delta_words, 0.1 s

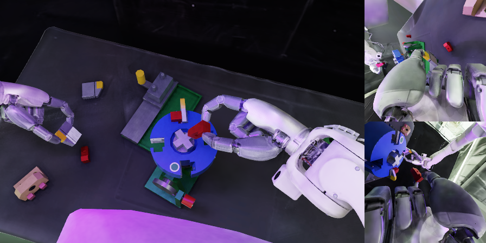R 41 492 198, -93 36 -4, -5 -24 -97, 19, tips -42 -80 197, -39 -106 197, -21 -75 99, -2 -79 92, 15 -87 82. L -282 655 255, 42 71 -56, 5 59 80, 57, tips -53 65 200, -53 135 201, -20 75 102, 0 77 96, 19 83 84. Camera 796, 0 92 40, 100 0 0

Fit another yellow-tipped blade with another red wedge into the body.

R left 8 down 2 near 1 tipaway 1 ccw 1 tipright 3 close 19t500500500i500500500l500500500 L right 7 up 4 near 3 tipnear 2 ccw 3 tipright 1 close 43t500500500m500500500r500500500
